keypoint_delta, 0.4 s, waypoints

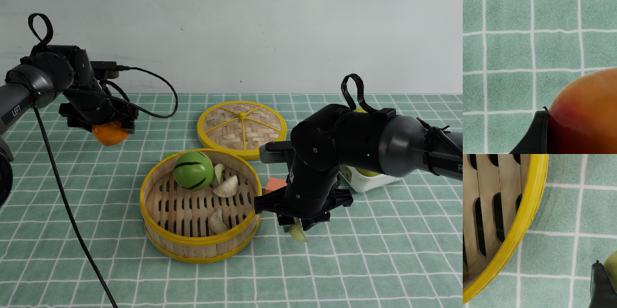R 110 457 330, 0 99 15, 100 -2 10, 26. L -249 436 558, 1 89 46, 100 1 -3, 76. Camera 513, 1 68 74, 100 -1 0

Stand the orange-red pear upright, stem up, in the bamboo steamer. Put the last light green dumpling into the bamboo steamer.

R500466498503499501491500500 L500460495494500502506499501
